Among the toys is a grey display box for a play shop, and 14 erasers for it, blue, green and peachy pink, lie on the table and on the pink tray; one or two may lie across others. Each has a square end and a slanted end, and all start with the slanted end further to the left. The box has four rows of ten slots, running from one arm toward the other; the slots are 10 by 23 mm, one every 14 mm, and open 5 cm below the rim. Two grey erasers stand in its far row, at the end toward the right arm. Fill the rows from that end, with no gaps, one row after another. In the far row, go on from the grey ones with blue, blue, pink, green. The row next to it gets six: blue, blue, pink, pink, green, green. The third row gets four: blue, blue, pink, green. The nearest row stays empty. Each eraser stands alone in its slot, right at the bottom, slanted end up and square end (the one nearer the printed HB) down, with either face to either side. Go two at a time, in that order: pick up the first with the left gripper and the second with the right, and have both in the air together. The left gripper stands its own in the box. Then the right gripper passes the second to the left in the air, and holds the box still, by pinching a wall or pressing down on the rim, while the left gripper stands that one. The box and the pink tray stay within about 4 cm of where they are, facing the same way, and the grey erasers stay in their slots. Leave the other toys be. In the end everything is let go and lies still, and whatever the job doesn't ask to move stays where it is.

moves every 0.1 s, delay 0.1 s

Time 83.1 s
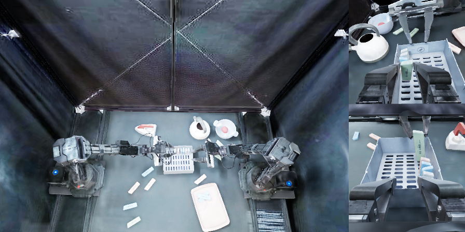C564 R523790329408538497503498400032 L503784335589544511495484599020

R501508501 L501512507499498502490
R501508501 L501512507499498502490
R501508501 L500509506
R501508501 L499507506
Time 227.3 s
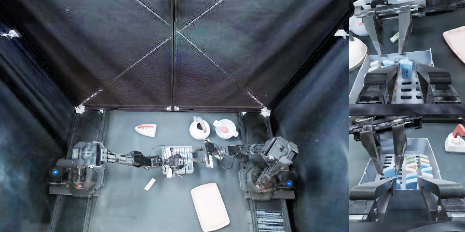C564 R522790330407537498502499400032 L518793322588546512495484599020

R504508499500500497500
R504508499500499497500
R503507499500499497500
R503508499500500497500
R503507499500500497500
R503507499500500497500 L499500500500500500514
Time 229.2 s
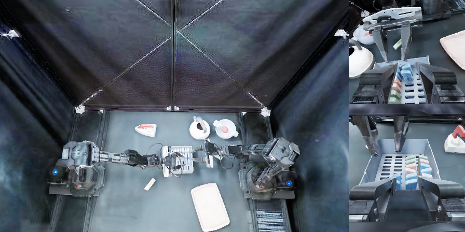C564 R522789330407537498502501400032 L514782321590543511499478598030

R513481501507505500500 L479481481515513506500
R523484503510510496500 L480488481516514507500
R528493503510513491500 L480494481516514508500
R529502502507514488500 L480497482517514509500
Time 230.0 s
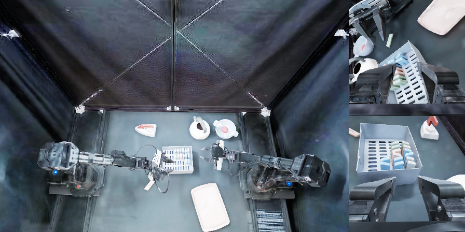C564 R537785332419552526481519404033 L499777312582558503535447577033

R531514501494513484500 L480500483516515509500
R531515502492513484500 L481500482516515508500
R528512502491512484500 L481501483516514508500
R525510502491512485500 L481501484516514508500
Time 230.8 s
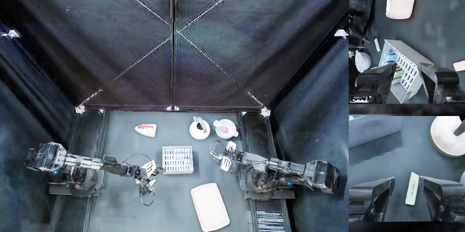C564 R557794332454583532459512410036 L486779303570572504567434534033

R514505503487511487500 L481502486516515507505
R512505503487511488500 L482502486517515507505
R510509502487510487500 L482503487517515507500
R509514502487508487500 L483504487517515507500
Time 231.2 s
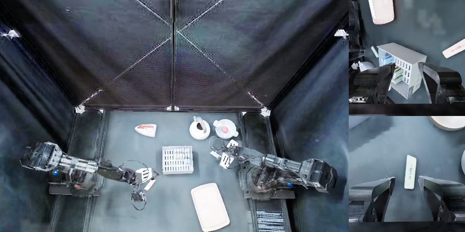C564 R563797333471593522448505415036 L479779299564576507576436508038

R507519502487507486500 L483504488517515507500
R505520503487507486500 L484504488517515507500
R502512502491504491500 L485506489517514508500
R500503503497502496500 L487509490517514508500
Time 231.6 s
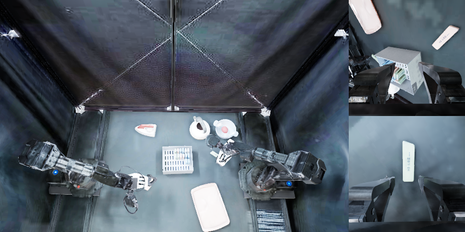C564 R566804332489599509442500419036 L473780296560579512580443482038

R499498503 L487510491517514508500
R498498503 L487512491517514509500
R498498504 L486522491516512511500
R498497504 L485531491514511513500
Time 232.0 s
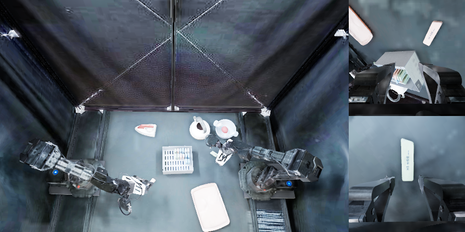C564 R566805332491599507441500419036 L469783293555582519580456459038

R499498503 L488536492513509514500
L492534495512507513500
L495528497510505511500
L498519497507504508500
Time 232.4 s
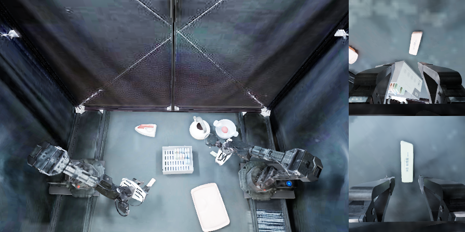C564 R566804333491599507441501419036 L465795292544586526581475447038

L501514496505504506500
L501511495505504505500
L501510495505503504500
L502509495504503503500
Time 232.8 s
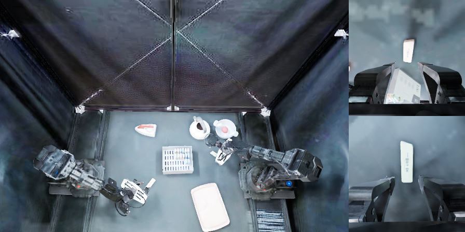C564 R566804333491599507441501419036 L464800292538588530581485443038

L502508495503503503500
L503507495503502503500
L503506496503503503500
L502505496503503502500
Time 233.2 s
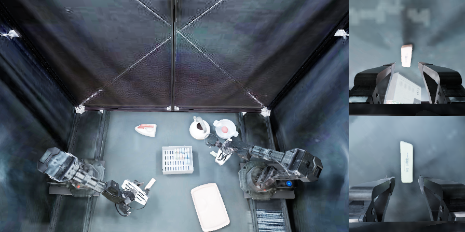C564 R566804333491599507441501419036 L463804292535588532580490441038

L502503496502502501500
L502501495
L503499496
L503499495
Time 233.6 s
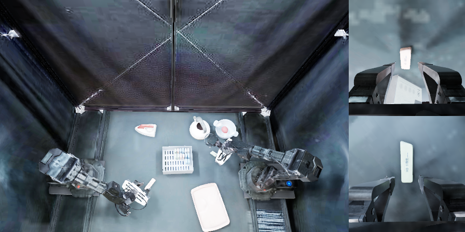C564 R566804333491599507441501419036 L463805292534588533579492440038

L503498496
L503499496
L502499497
hold
hold
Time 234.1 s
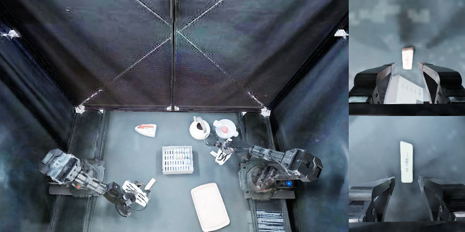C564 R566804333491599507441501419036 L464805291535588533579492439038

hold
hold
R499503500498500499500 L500504499501500501500
R498507501497500497500 L500508500502500503500
R497509502497500496500 L500511500502500503500
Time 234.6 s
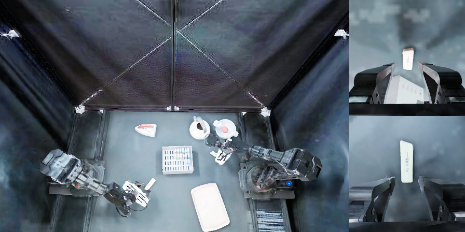C564 R566805333492599507441500420036 L464805291534588534579492439038

R498511501497500496500 L499512501502500503500
R499512500497499496500 L498513501502500504500
R500512500497499496500 L498513501502500504500
R500510500497499496500 L499510501501500503500
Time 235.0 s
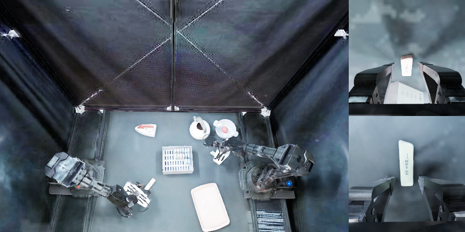C564 R566810333498600502440500420036 L464810291530588536579498439038

R500508499498500497500 L498509501501500503500
R500504500 L498505502
R500502500 L498504501
R500502500500499500464 L498504501500499501461
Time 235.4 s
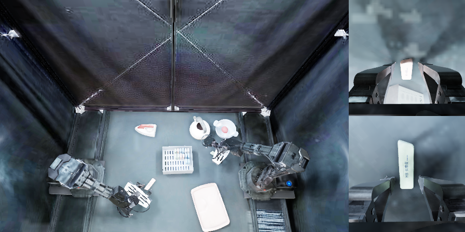C564 R566812333501600500441500420036 L464811291528588538579501439038

R500502499499500500464 L497504501500499501461
R500501498499500500477 L497504501500499501475
R500501498499500500480 L498504500499499501480
R500501498500499500480 L498504500499500501481
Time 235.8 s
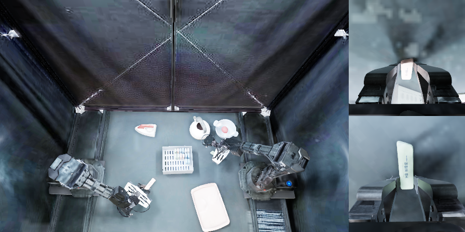C564 R566812334501600500440500420021 L464812291528588538579501439020

R500501498499499500480 L497504501499500501481
R500494498501499503490 L498497500498500499490
R499487498503499505490 L499490499497500496490
R499481499505500507490 L499483499496500495490
R500480498506500508490 L498479501497499494490
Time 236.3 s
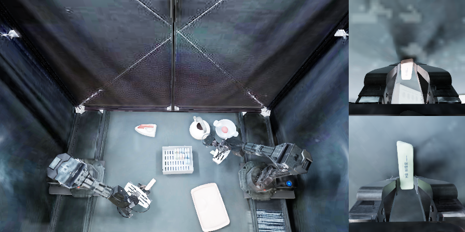C564 R566809334497600502440500420021 L464810290530588536579498439020

R497485498508496509490 L501477503494496492490
R495490497509493508490 L502478503491494492490
R493493497509492507490 L503480503491494492490
R496497496506495504490 L501488505494495495490
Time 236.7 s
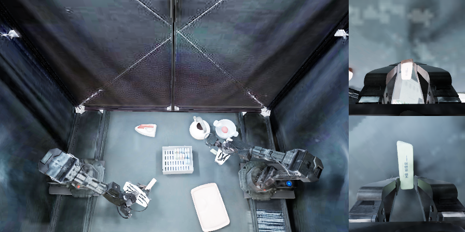C564 R564804334487599511444502418021 L466802289538587530580486442020

R497498496504496504490 L500490505495496496490
R497498497504496504490 L499491505495496496490
R497499497504495504490 L500490505495495496490
R497499497504495504490 L500492505495495496490
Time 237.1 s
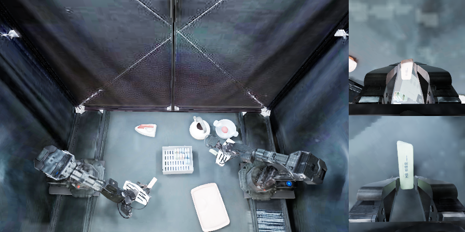C564 R563802334482597516446504416021 L467798289541587527581479445020

R497499497504496503490 L499493505495496497490
R497499497504496503490 L499493506495496497490
R497498496503496503490 L499492505496496497490
R498499497502497503490 L499495504497497498490
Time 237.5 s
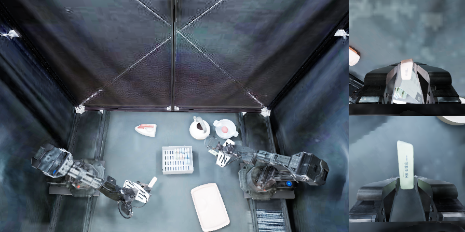C564 R561801334477595520450506414021 L469795290544587523582472450020

R500501496 L498498504498498499490
R500501497 L498500505
R501501496 L497500504
R501501497 L496501505
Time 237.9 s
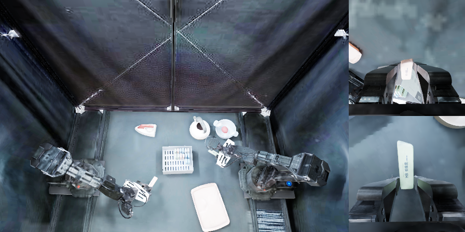C564 R561801334475595521450506413020 L469793290545586522582470451020

R501501497 L497501504
R500501497 L498501504
R500501498 L499501502
hold
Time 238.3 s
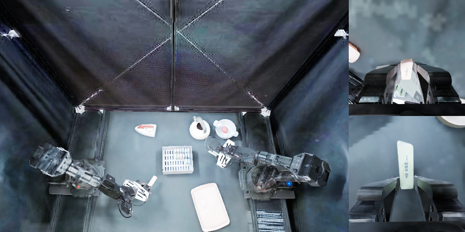C564 R561801334475595521451506413020 L468794291545586522582470452020

hold
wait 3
R495496499505496504490 L504488500495496495490
R490492499509493510490 L507477501490493490490
R485488500512490513490 L511469503487491487490
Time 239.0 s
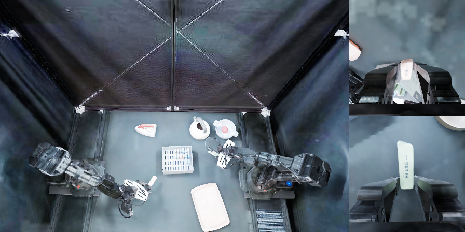C564 R560801333471593523454508412020 L469791291547586521582465456020

R484488501512490515490 L511468504486490487490
R484488500512490515490 L513468504485490487490
R484488499511491515490 L515469504485490487490
R483488498510490516490 L517472505485490488490
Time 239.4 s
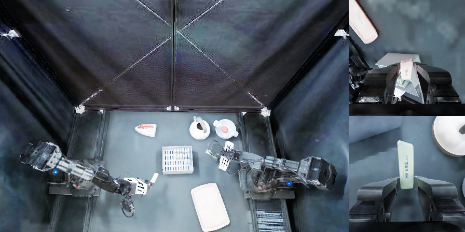C564 R555796333452582532463514408020 L473780292559580513580446473020

R482487498510489516490 L520474506485489489490
R481486498508490517490 L520477504484489490490
R481486499507490517490 L519479504483488490490
R480485499505490517490 L518482503482488490490
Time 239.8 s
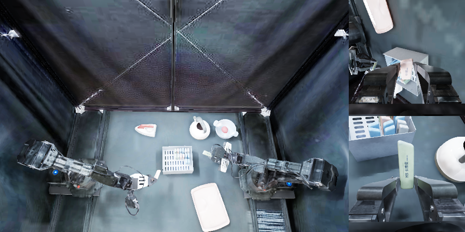C564 R549792332435568533471517406020 L477774294565575508576435492020

R479485499503489517490 L518482504482489490490
R478485497501488517490 L519482505482489490490
R478484497498488517490 L519482506482488490490
R479487497495488516490 L519483507482488490490
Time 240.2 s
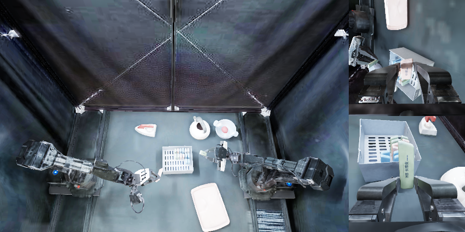C564 R540785331416548524482516403020 L482770296572569502567429520020

R478486499493488516490 L520483507482489490490
R478493500490488513490 L520485508482489491490
R479502499487488510490 L520487510482488491490
R487504502491492506490 L520488510482488491490
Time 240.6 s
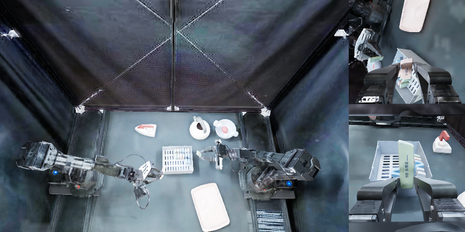C564 R533783329406535506495504400020 L486766299579562499556429544020

R493501504496497503490 L520488510483489491490
R497498505 L520488511483489491490
R498498505 L520488512483489491490
R498498504 L519489512482489491490
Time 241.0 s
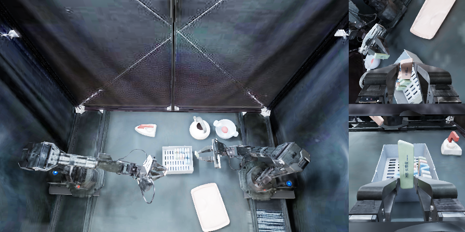C564 R531784328405532499501498400020 L491764303584554499542437565020

R499498505 L518489513482488491490
R499499504 L518490513482489491490
R500499503 L518491515482489491490
L517492514483489490490
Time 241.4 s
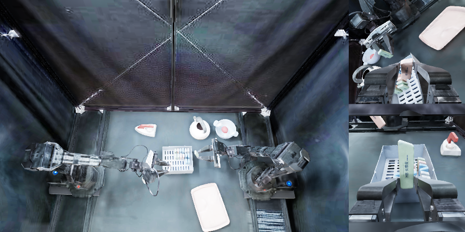C564 R530784329405531499500498400020 L496763308589546500526451583020

L516494514483489490490
L518500515484489492490
L520507517485490494490
L523515519485489496490
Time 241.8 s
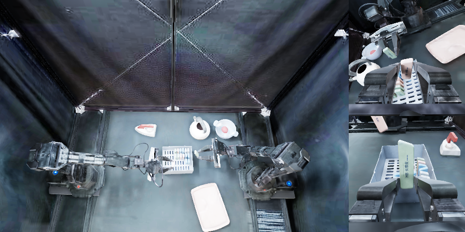C564 R530784329405531499500497400020 L500763312592539504510467594020

L525520520485489496490
L519515514489492497490
L517516511493494499490
L518519509495496500490
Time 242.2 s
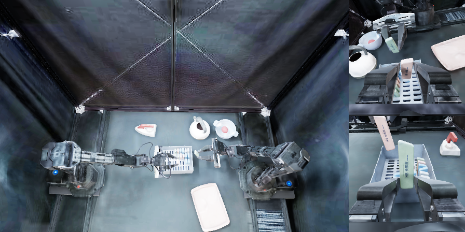C564 R530784329405531499500497400020 L506771318592539508498483599020

L518522508497497502490
L515521508499498502490
L512513505500499501490
L511510504500499501490
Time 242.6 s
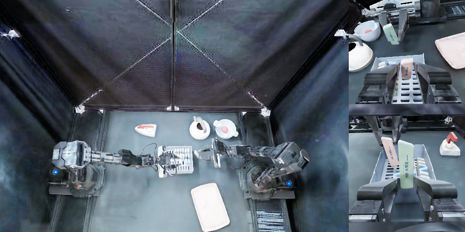C564 R530783329405531499500498400020 L509781320590543510496487599020

L511507504
L510506503501500500490
L509504504
L508502504501500500490
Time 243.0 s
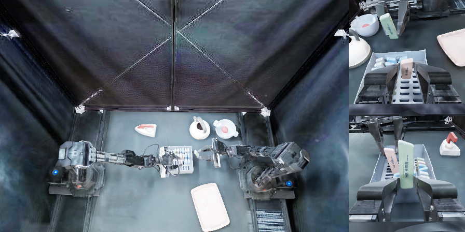C564 R530783329405531499500498400020 L511786320588546510495488599020

L508501504
L508501503
L508502503501500500490
L508500503
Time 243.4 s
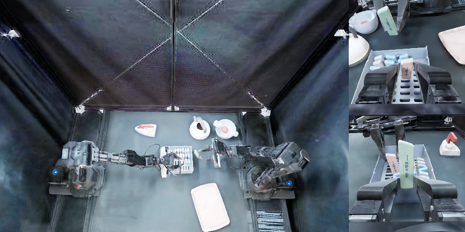C564 R530783329405531499500498400020 L512788321588547510495488599020

L507497503
L506496502
L506495503
L506495502
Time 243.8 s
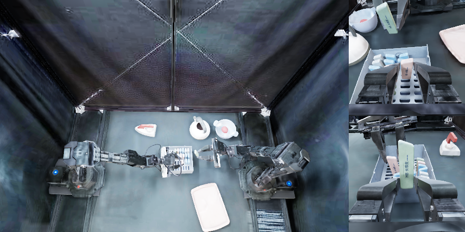C564 R530783329405531499500498400020 L512790321587548510495488599020

L506494502
L506494501
L504496501
L502498500
L501498500
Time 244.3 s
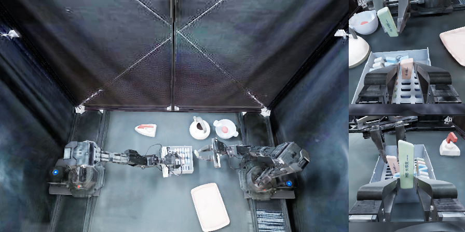C564 R530783329405531499500498400020 L513789321588547510495487599020

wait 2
L501501500
L502502500
L500504500
L500504501
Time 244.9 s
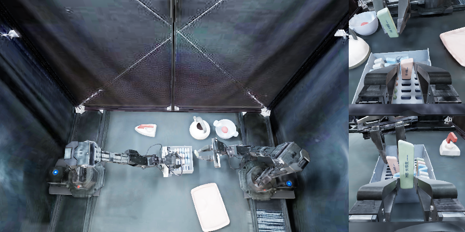C564 R530783329405531499500498400020 L514789322588547510495487599020

L499504500
L499505500
L498504501
L498505501
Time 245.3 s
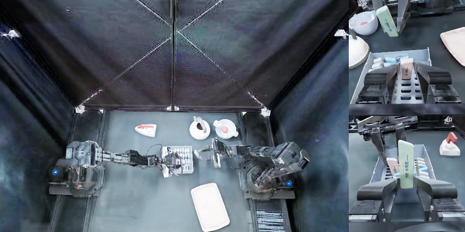C564 R530783329405531499500498400020 L514789322588546511495487599020

L499505500
L498506500
L498506500
L498506500
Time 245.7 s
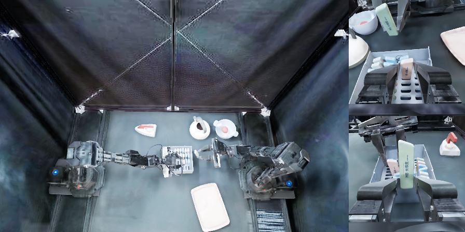C564 R530783329405531499500498400020 L514790322588546511495487599020

L498506500
L498507500
L498508500
L497509500
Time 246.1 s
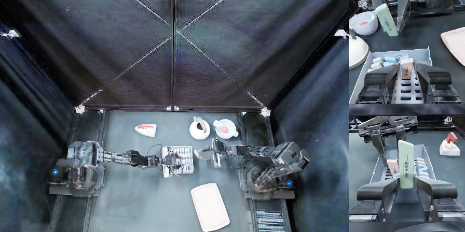C564 R530783329405531499500498400020 L515790322589545511495487599020

L497508500
L497509500
L497509500499500503490
L496509500499500503490
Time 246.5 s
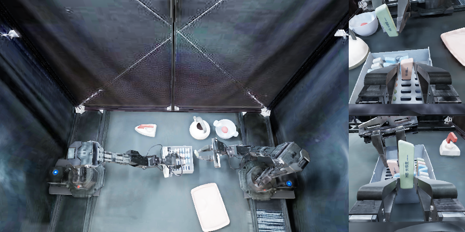C564 R530783329405531499500498400020 L515790322589544511495487599020

L497508500
L497508500
L497508500
L497506500
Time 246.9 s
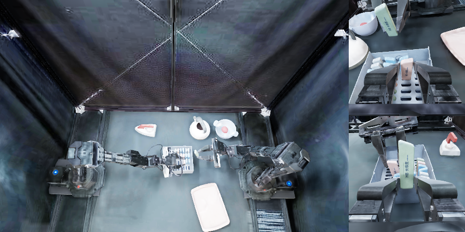C564 R530783329405531499500498400020 L515792322588546510495487599020

hold
hold
hold
L499498500
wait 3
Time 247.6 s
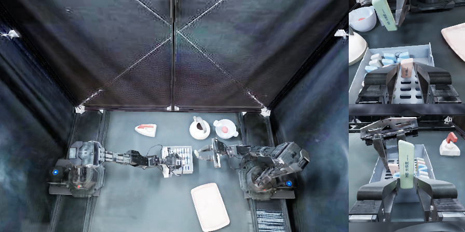C564 R530783329405531499500498400020 L514793322588547510495487599020

hold
L501497500
L501498499
L501497499500500499514
L500499500500500500510
L501497499500500500507
hold
